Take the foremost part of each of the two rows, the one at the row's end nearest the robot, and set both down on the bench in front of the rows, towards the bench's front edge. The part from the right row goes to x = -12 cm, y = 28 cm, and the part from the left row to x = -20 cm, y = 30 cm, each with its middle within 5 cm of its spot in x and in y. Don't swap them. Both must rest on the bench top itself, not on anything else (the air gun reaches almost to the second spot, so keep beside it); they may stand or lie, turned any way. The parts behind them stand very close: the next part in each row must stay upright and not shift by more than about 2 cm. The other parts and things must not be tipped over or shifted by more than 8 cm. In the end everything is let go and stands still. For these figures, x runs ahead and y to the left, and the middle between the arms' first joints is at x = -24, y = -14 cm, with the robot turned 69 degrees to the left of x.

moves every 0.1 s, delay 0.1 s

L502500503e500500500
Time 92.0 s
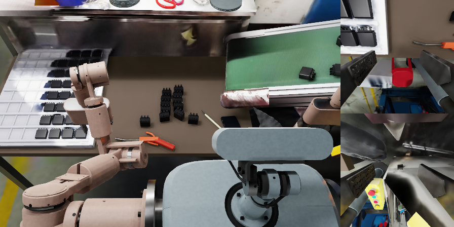C555 R641740390502600501600498497082e659707345 L429739393498600504600502501082e454708348

R499498502 L506497512502500501500e500498502
R499498502 L512495521504501502500e501497503
R500498501 L520494530505502502500e501495505
R500498501 L529493536506502502500e501493506
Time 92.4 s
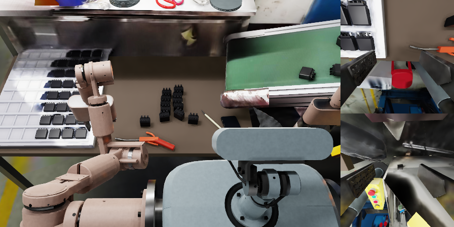C555 R641740390502600501600498497082e659707345 L433738398497600506600503501082e455707349

R499498501 L537492539506502502500e502492507
L544493539506502501500e503491508
L551494536506502500500e503491508
L556496531506502500500e503490508
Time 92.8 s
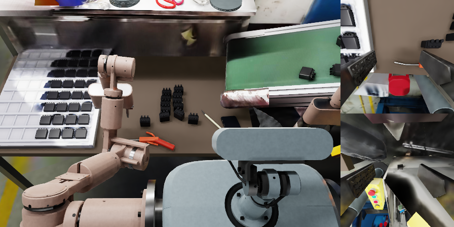C555 R641740391502600501600498497082e659707346 L449736413496599514600504501082e456704352

L559499526505501499500e504490508
L560503519503500499500e505489508
L557505512502500499500e505489508
L552507507501499499500e505490507
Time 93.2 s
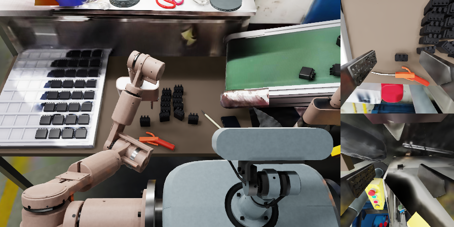C555 R641740391502600501600498497082e659706346 L473737422497598520600503502082e457700355

L546509502500498498500e505491506
L539510499500498499500e504493504
L531509498500498499500e503495503
L522508497e502496502
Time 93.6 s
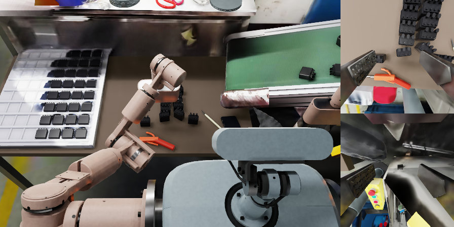C555 R641740391502600501600498497082e659706346 L491741422499598519600500505082e459697357

L512505498500499500500e501498502
L504501500e500498501
hold
hold
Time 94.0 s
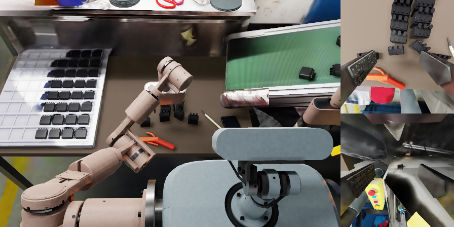C555 R641740391502600501600498497082e659706346 L496742422499598519600500506082e460696357

hold
hold
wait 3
L499505498500498500495
L498509495500496500495
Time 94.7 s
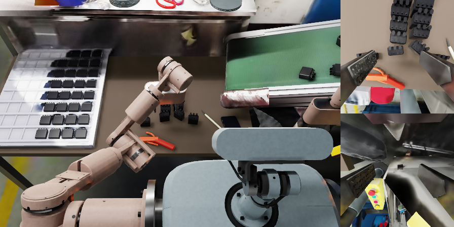C555 R641740391502600501600498497082e659706346 L496742422499598520600500507081e460696357

L498512495500495500493
L498513496500495500493e485503503
L499513498500496500493e482499506
L497513500500498501493
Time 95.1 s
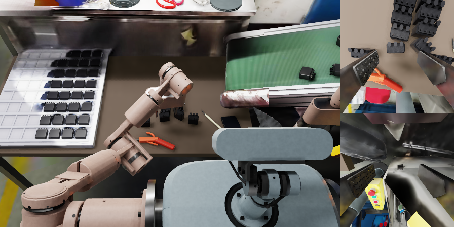C555 R641740391502600501600498497082e659706346 L496747420498598519599500514072e458698356

L497512502500498500493
L499513502500500500493
L499513502500500500493e488497505
L499513502500500500494e486495506
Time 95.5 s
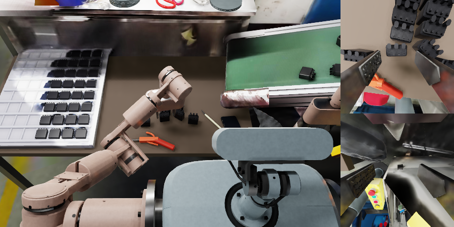C555 R641740391502600501600498497082e659706346 L496752421497598520599499516062e455699357

L497512503
L498511503
L500508502
L500506501e493495504
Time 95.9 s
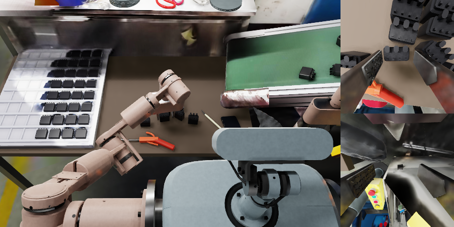C555 R641740391502600501600498497082e659706346 L495756422497598520599499516058e451698358

L499505501e491494505
L497502501500500501495
L499500501500500500495
L500500500500500500493
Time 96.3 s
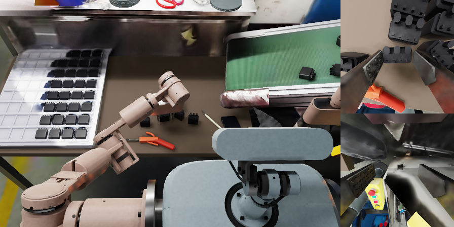C555 R641740391502600501600498497082e659706346 L495758422497598520599500516055e449697359

L500500500500500500493
L500500500500500500493
L500500500500500500493
L500500500500500500493
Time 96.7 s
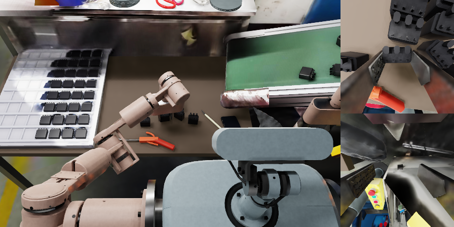C555 R641740391502600501600498497082e659706346 L495758422497598520599500516045e449697359

L500500500500500500493
L500500500500500500493
L500500500500500500495
L500500500500500500495
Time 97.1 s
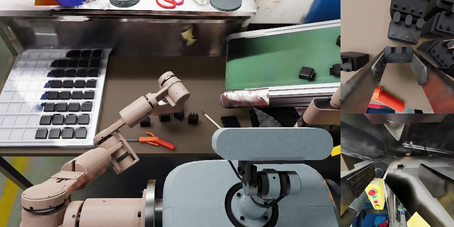C555 R641740391502600501600498497082e659706346 L495758422497598520599500516042e449697359

L501495498500500500506
L502490496
L502487496
L502487496
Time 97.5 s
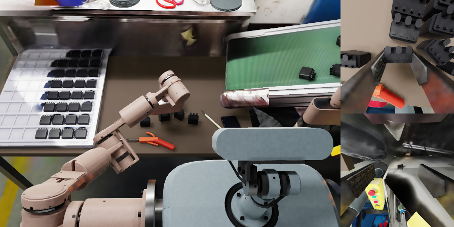C555 R641740391502600501600498497082e659706346 L495756421497598519599500516042e449697359

L502487496
L502487496e496493505
L501493497e496494504
L499498500
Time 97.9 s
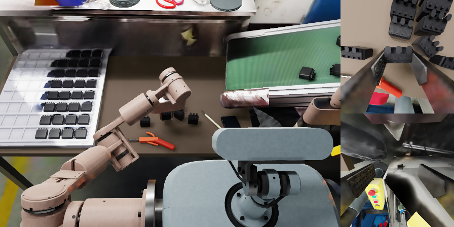C555 R641740391502600501600498497082e659706346 L496751419497598519599500516042e449695360

hold
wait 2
L502500495500504500500
L504501490500507500500
L505502488500509500500
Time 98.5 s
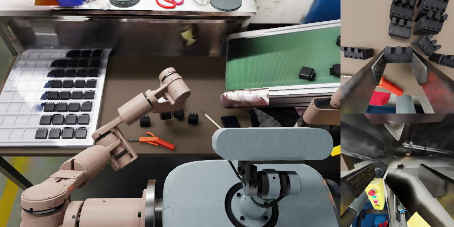C555 R641740391502600501600498497082e659706346 L497750418498598520599500513042e448695361

L505502488500510500500
L505502488500511500500
L504502488500512500500
L504502488500513500500
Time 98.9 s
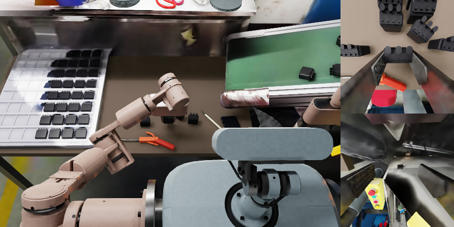C555 R641740391502600501600498497082e659706346 L499750414501598521600500497042e446697359

L504502488500513500500
L504502488500513500500e498509494
L505502488499513500500e500510493
L505503487499513500500
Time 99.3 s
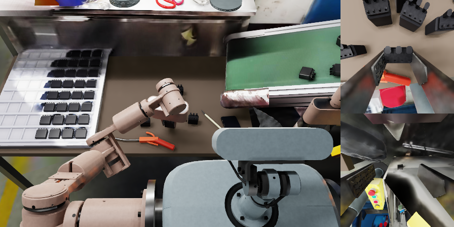C555 R641740391502600501600498497082e659706346 L500751409504598520597500477042e443700358

L505502487500513500500
L504502488500513500500
L504503488500513500500
L504503489500511500500e502511492
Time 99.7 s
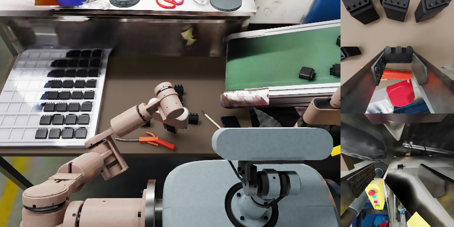C555 R641740391502600501600498497082e659706346 L503752404508598518591500458042e442702356

L504504488500511500500e505513490
L506506488500509499500
L505508489500509500500
L503510492499506500500
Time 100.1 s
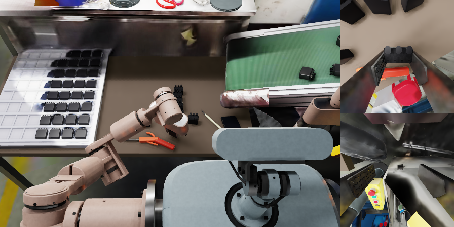C555 R641740391502600501600498497082e659706346 L504754399511598517583500445042e442706353

L502512494e505512490
L501509497e507512489
L501506498
L500503499500500500516
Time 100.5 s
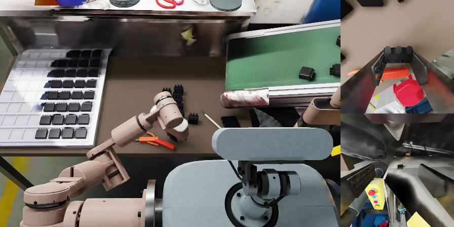C555 R641740391502600501600498497082e659706346 L505757397512598516581500442042e443709351

L500501500500500500516
L500500500500500500507
hold
hold
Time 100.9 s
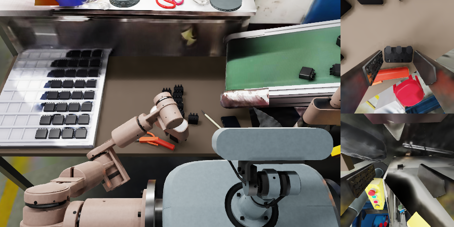C555 R641740391502600501600498497082e659706346 L505758397512598516581500442057e443709350

hold
L500495500
L500489500
L500487500
L501486501e507498501
L501486500e507498501
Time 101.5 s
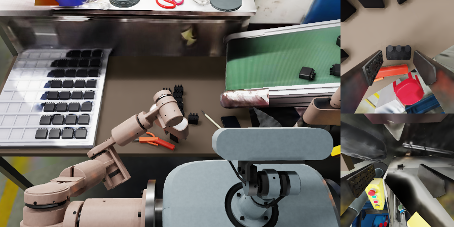C555 R641740391502600501600498497082e659706346 L505754397511598516581500442057e444708351

L501486500
L500487500
L500487501
L501486501
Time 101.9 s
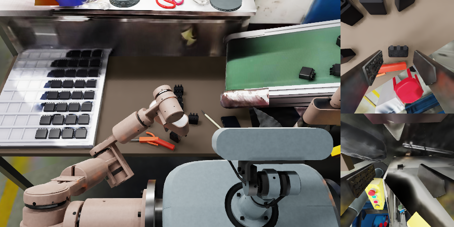C555 R641740391502600501600498497082e659706346 L505749397511598516581500442057e446707352

L501486500
L501492500
L500497500
hold
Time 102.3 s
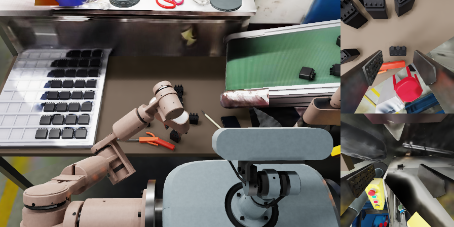C555 R641740391502600501600498497082e659706346 L505745397512598516581500441057e447705354

hold
L501500504e501498502
L504500513e502491506
L506500524500501501500e503483512
L507499533e504476516
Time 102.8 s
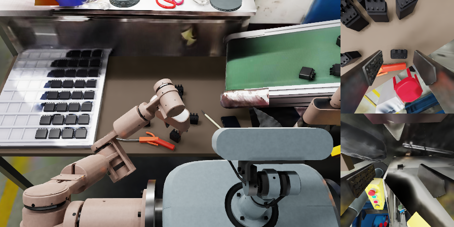C555 R641740391502600501600498497082e659706346 L506745400511598515581500441057e447702356

L507498539e505472517
L505496541e505471517
L502495538501498500500e505472515
L501494531e504477511
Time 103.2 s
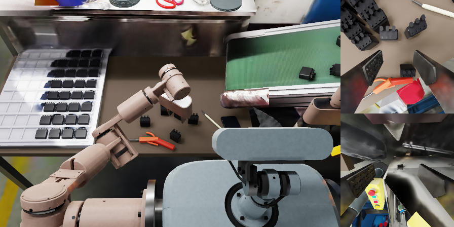C555 R641740391502600501600498497082e659706346 L508745416511598516581500441057e449692362

L500496519e503486507
L500497508e501494503
hold
hold
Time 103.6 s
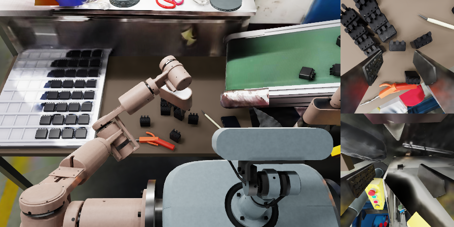C555 R641740391502600501600498497082e659706346 L508744422511598516581501442057e450687365

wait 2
L501502500500500499495
L501504500500500499495
L500505501
L500505501
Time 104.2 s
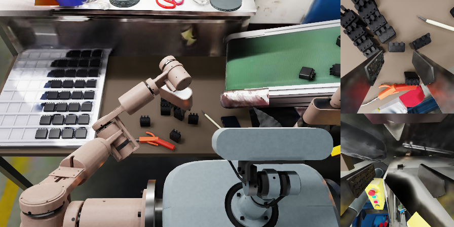C555 R641740391502600501600498497082e659706346 L509744423512598517581500442053e450687365

L500504500
L500504500e497497502
L500503500e497496502
L500503500
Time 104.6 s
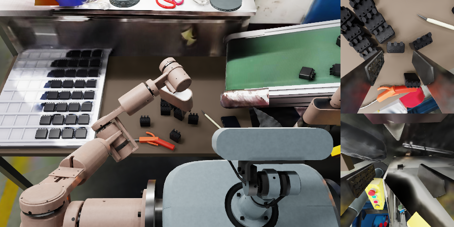C555 R641740391502600501600498497082e659706346 L510746422512598516581500442053e450687364

L500502501
L500502501
L500502500
L500503500
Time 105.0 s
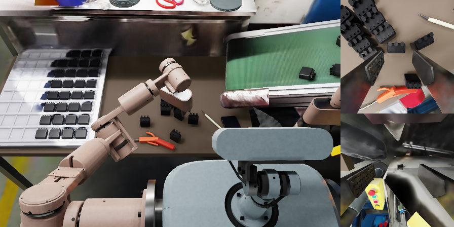C555 R641740391502600501600498497082e659706346 L509747423512598516581500442053e449687365

L500503501
L500503501
L501503500
L500502500
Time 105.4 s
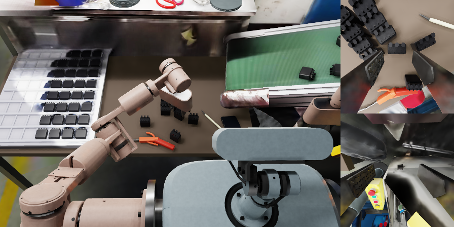C555 R641740391502600501600498497082e659706346 L509747423512598516582500442053e449687365

L500502500
L500503500
L500502500
hold
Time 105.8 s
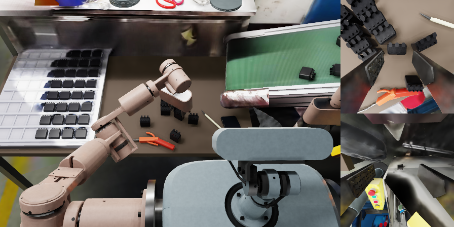C555 R641740391502600501600498497082e659706346 L509748423512598516582500442053e449687364

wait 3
L500505501
L500510501
L500511501
L500511501
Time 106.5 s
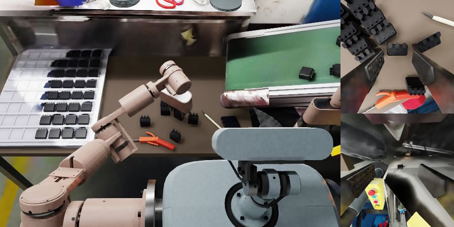C555 R641740391502600501600498497082e659706346 L509751424512598516582500442053e449688364

L501511501
L501511501
L502511502
L501511502
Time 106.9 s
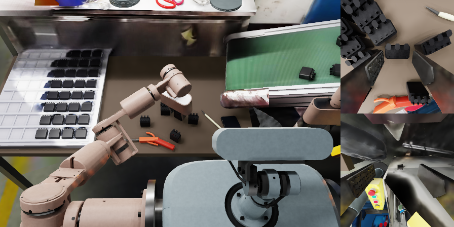C555 R641740391502600501600498497082e659706346 L510755424512598516582500442053e450690363

L501509501
L501506501
L501503500500500500495
L500501500500500500495
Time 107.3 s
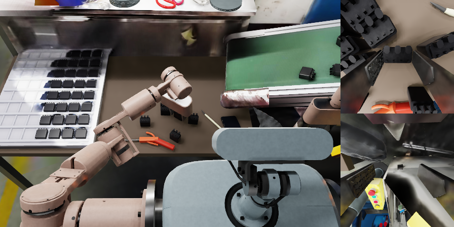C555 R641740391502600501600498497082e659706346 L510758425512598516582500442052e451690363

L500500500500500500493
L500500500500500500493
L500500500500500500493
L500500500500500500493
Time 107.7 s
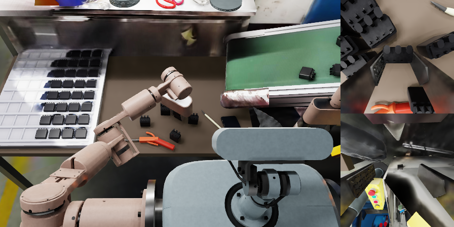C555 R641740391502600501600498497082e659706346 L510759425512598516582500442043e451690363

L500500500500500500493
L500500500500500500495
L500500500500500500495
L501495498500500500506
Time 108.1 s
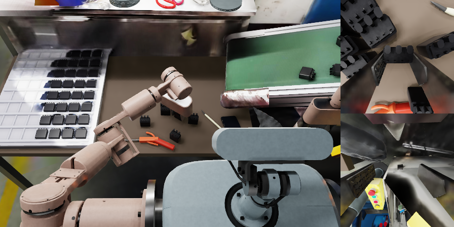C555 R641740391502600501600498497082e659706346 L510759425512598516582500442042e451690363

L501490497
L502488497
L502488496
L502488496
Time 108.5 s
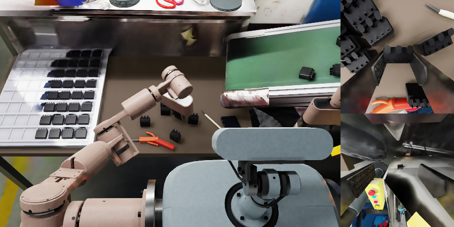C555 R641740391502600501600498497082e659706346 L511755423512598516581500442042e451690363

L502488496
L502488496
L502489496
L502489496
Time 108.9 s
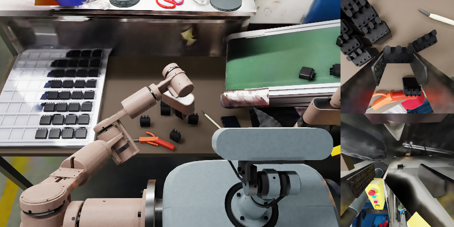C555 R641740391502600501600498497082e659706346 L512751422512598516581500442042e451689364

L502488496
L502488496
L502488496
L502488496
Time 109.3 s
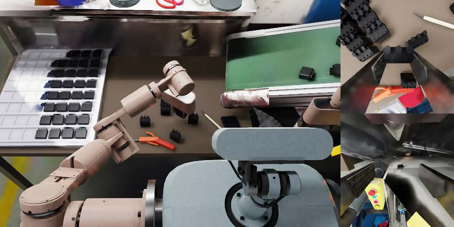C555 R641740391502600501600498497082e659706346 L512746420511598516581500442042e451688364

L502488496
L501492498
L501497500
hold
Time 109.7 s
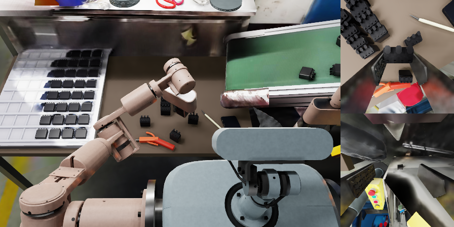C555 R641740391502600501600498497082e659706346 L513743419511598516581500442042e451687365

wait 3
L502500495
L504500490500498500500
L506500488
L506501487500498500500
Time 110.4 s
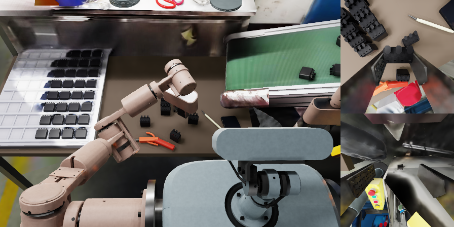C555 R641740391502600501600498497082e659706346 L514742416512598517582500443042e452687364

L506500487
L506500487500498500500
L505500487
L506501487500498500500
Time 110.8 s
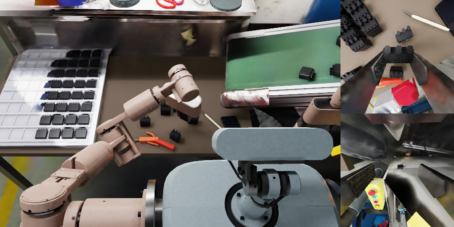C555 R641740391502600501600498497082e659706346 L516742411511598517584500446042e453690363

L506501487500497500500
L506501487500498500500
L506501487500498500500
L506500487500497500500
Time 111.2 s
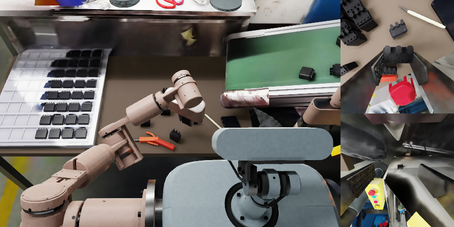C555 R641740391502600501600498497082e659706346 L518742406510598518586500450042e455692361

L505500488499497500500
L506500488
L506501487500498500500
L506501487500497500500
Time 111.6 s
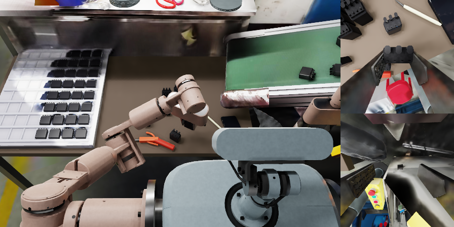C555 R641740391502600501600498497082e659706346 L521742401510598517588500453042e457694359

L506502487500497500500
L506503487500497500500
L505505488
L504507489500498500500
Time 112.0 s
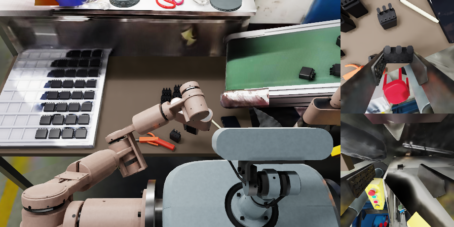C555 R641740391502600501600498497082e659706346 L523743396509598518590500457042e459697357

L503510492500497500500
L503512494500498500500
L502514495500498500500
L501514497500497500500e504511490
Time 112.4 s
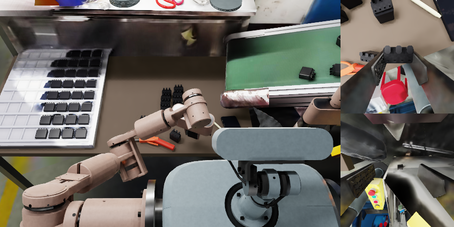C555 R641740391502600501600498497082e659706346 L524747393508598519592500461042e460700355

L500514499e504511490
L501514498499498500500
L500514499
L500514500500498500500
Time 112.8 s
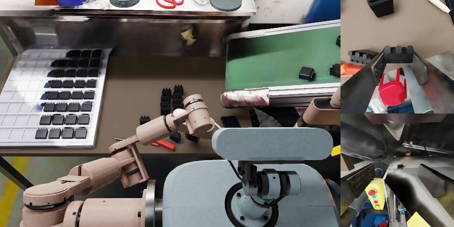C555 R641740391502600501600498497082e659706346 L524752392507598519593500463042e461704352

L500514500
L500514499
L499510499e503508492
L499506500e504507492
